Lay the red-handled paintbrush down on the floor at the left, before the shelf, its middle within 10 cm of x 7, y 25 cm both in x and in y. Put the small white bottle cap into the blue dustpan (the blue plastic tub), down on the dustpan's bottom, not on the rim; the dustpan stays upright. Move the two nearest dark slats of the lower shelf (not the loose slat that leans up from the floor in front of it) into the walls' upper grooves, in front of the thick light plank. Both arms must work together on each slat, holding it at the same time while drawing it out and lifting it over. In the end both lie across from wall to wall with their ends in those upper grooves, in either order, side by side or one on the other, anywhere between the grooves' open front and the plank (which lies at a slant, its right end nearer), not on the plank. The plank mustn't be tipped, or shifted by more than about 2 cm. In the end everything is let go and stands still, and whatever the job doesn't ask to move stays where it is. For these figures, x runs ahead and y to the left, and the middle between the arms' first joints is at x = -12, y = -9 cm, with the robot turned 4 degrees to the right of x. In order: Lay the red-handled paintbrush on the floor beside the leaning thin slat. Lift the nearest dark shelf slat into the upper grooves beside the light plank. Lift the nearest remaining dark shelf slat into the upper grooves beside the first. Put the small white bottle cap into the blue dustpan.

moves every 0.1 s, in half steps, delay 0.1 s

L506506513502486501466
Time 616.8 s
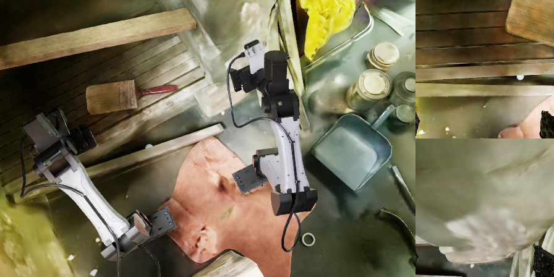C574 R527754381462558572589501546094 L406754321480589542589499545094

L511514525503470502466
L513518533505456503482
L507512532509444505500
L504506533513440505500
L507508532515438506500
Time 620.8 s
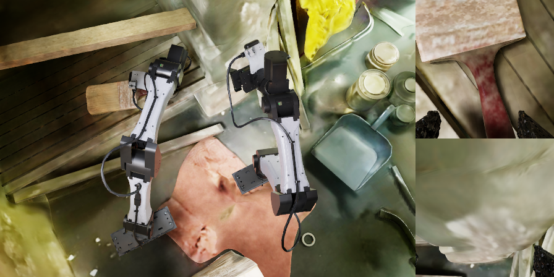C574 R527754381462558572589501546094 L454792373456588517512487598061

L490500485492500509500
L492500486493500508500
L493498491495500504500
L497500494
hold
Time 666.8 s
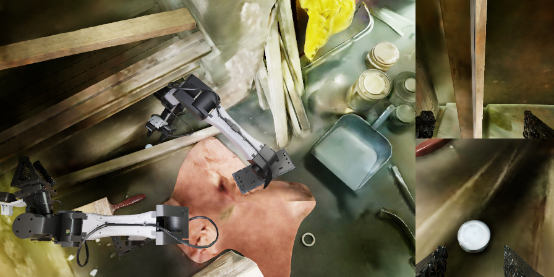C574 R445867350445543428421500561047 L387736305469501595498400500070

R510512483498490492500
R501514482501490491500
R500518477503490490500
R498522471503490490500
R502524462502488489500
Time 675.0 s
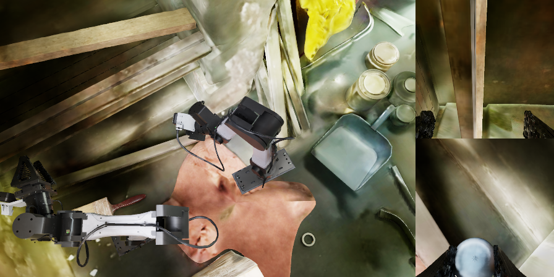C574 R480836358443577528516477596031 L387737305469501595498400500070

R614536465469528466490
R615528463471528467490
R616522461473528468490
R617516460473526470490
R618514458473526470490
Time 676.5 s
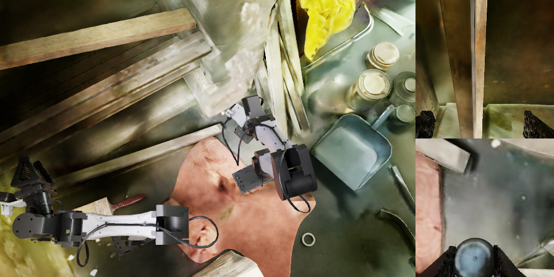C574 R536834355485596524569493572031 L387737305469501595498400500070

R581478508497526494490
R580478510499526495490
R578478513504524493490
R575478519507524492490
R576480521511524493490
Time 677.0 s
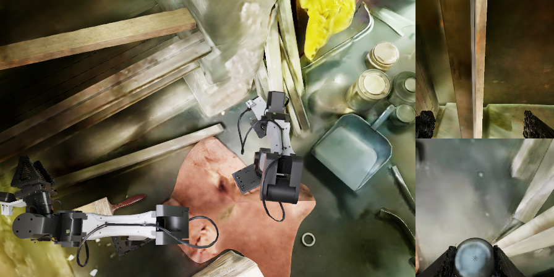C574 R553830359496595530584487552031 L387737305469501595498400500070

R579480531517524491490
R584480538522524490490
R585480541525524489490
R583486540524522491490
R583494537523522493490
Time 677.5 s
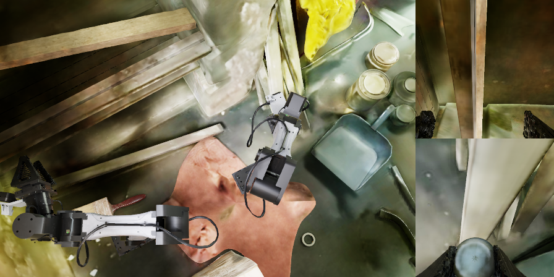C574 R569827363510590541592476530031 L387737305469501595498400500070

R581500532525520494490
R579502531529520494490
R578506525529520494490
R579508523529520494490
R581510515529520494490
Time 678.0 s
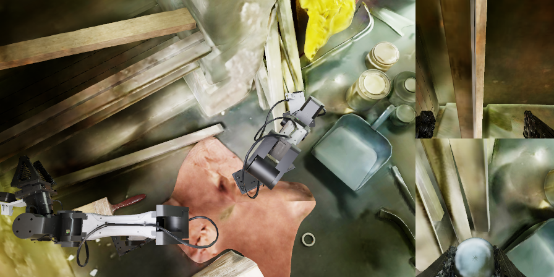C574 R587828366526583550594467506031 L387737305469501595498400500070

R582510507531522495490
R580512494530522497490
R577512487530524497490
R574512481528524496490
R570510479528526496490
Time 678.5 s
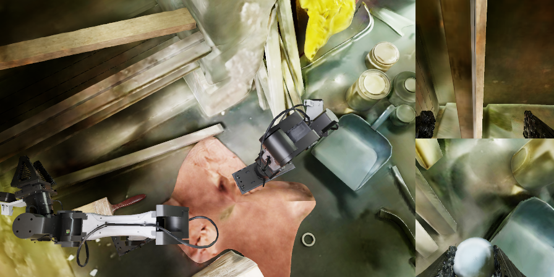C574 R604833362540575553592465482031 L387737305469501595498400500070

R569510473530528497490
R568510468531532499490
R565514464531534502490
R564516463530534504490
R562522465531534507490
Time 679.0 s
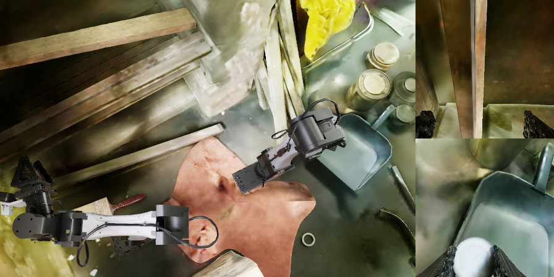C574 R617838352553569550584468456031 L387737305469501595498400500070

R569524466533536508490
R576526473533536508490
R577530476533536508490
R573538478533534510490
R570546479532532512490
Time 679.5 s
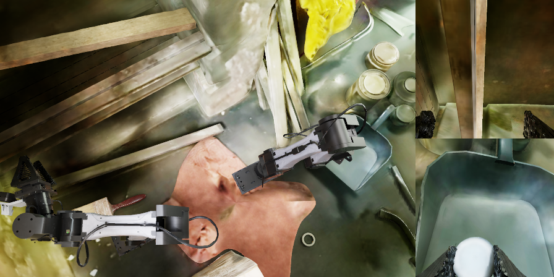C574 R629844343562565543570479431031 L387737305469501595498400500070

R567554481532530512490
R563560484531526511490
R549566487527520509490
R538564490521516508490
R527556493518510506490
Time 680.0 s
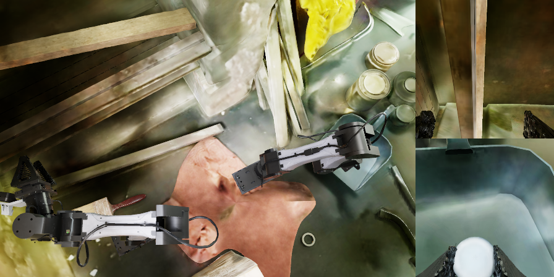C574 R643855339567563539555493417031 L387737305469501595498400500070

R514550496511504504490
R504548498509500505490
R494546499506498506490
R492538502506498506490
R490534501506498506490
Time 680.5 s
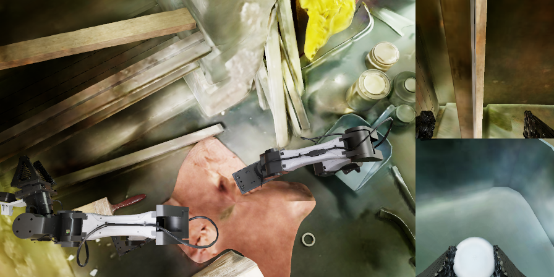C574 R646862338568562539552496415031 L387737305469501595498400500070

R490534501505498508490
R487538502505496508490
R486540501504496509490
R483542502504496509490
R483538502504496509490
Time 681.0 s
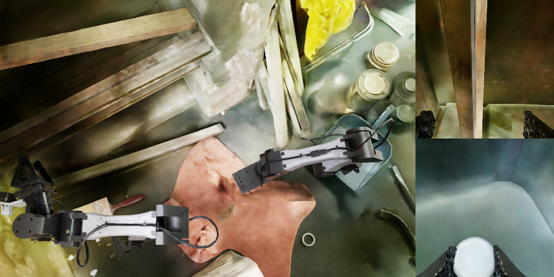C574 R646864338568563539552496415031 L387737305469501595498400500070

R486534501505496508490
R487528502505496508490
R487526502505496508490
R487524502505496508490
R486526501505496508490
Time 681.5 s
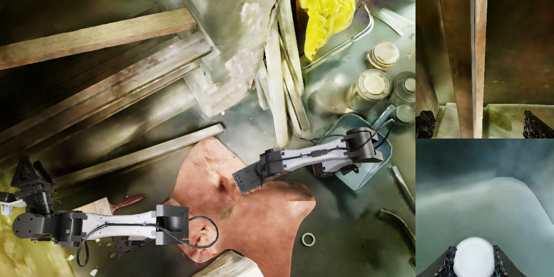C574 R645866338567563539552497415031 L387737305469501595498400500070

R486522501503498506490
R490516501
R496506502
hold
hold
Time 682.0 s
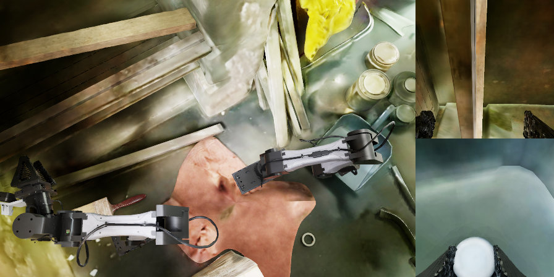C574 R644869338565565541553500415031 L387737305469501595498400500070

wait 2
R500500500500500500530
R500498500500500500530
R490484497500500504526
R482470494498500508500
R459474490495500520500
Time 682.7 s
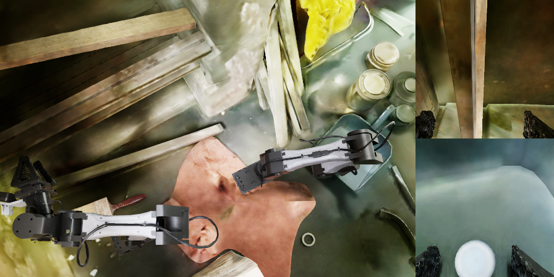C574 R643869338564565541553501415059 L387737305469501595498400500070

R447476487492500530500
R459448487491500523500
R464426483490498517500
R489404487493498500500
R509402489493500489500
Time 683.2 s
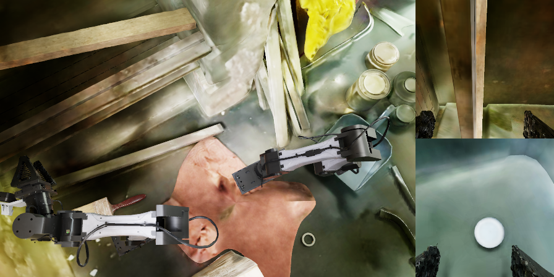C574 R637859337557572539553505415059 L387737305469501595498400500070

R507440492495500492500
R493476491
R486496492494500503500
R486498492494500503500
R491494492495500501500
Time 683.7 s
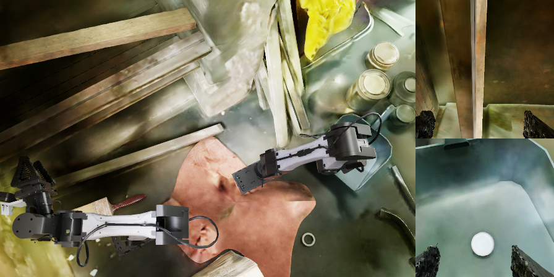C574 R639850336560570539553502415059 L387737305469501595498400500070

R493494491495500501500
R497492494
R503490495
R503494495
R501500494
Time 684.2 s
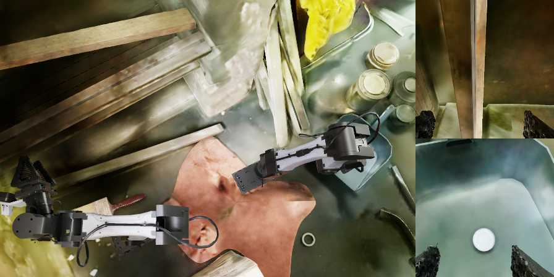C574 R637849336559571539554502416059 L387737305469501595498400500070

R500502496
hold
hold
hold
hold
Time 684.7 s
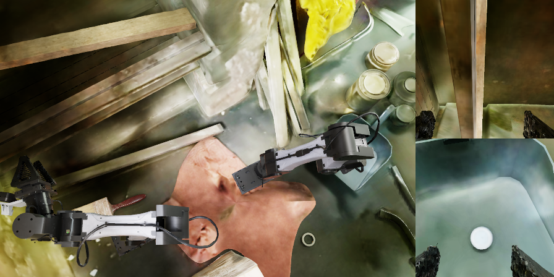C574 R637850335559571538553501415059 L387737305469501595498400500070

hold
hold
hold
hold
hold
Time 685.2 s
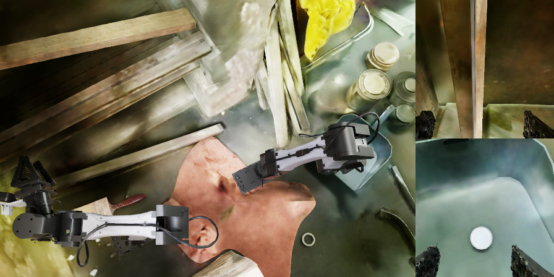C574 R637850335559571538553501415059 L387737305469501595498400500070

hold
hold
hold
hold
hold
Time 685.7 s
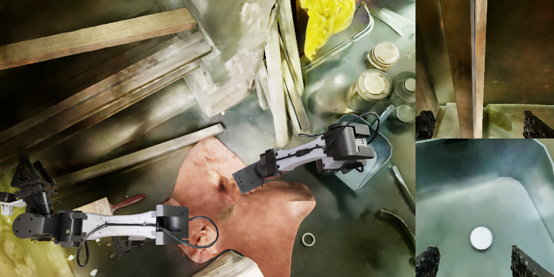C574 R637850335559571538553501415059 L387737305469501595498400500070

done
